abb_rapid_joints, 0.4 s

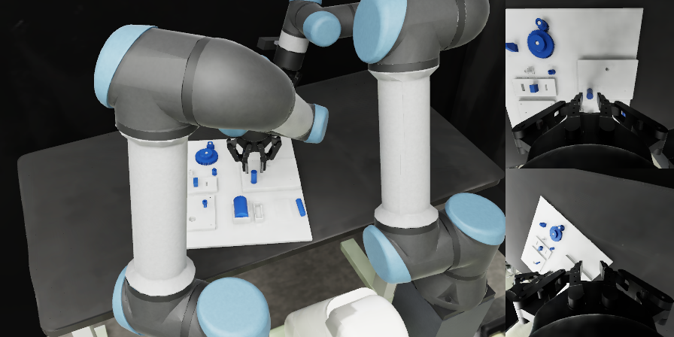R joints -187 -66 94 -108 -72 -29, 601 -120 129, -12 32 -94, 32 -88 -34, 36. L joints -223 -77 119 -132 -90 -24, 447 14 75, 0 0 -100, -33 -94 0, 31. Camera -441 413 974, 67 -30 -68, -41 -91 0
T_ROB_R: MoveAbsJ [-187.5,-66.1,94.0,-108.4,-72.4,-29.1], vmax, fine, tool0;
T_ROB_R: g_MoveTo 35.7;
T_ROB_L: MoveAbsJ [-223.1,-76.6,118.7,-131.9,-89.9,-23.7], vmax, fine, tool0;
T_ROB_L: g_MoveTo 30.5;

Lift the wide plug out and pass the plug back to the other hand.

T_ROB_R: g_MoveTo 35.6;
T_ROB_L: MoveAbsJ [-220.1,-78.1,114.0,-122.6,-91.1,-20.6], vmax, fine, tool0;
T_ROB_L: g_MoveTo 30.6;
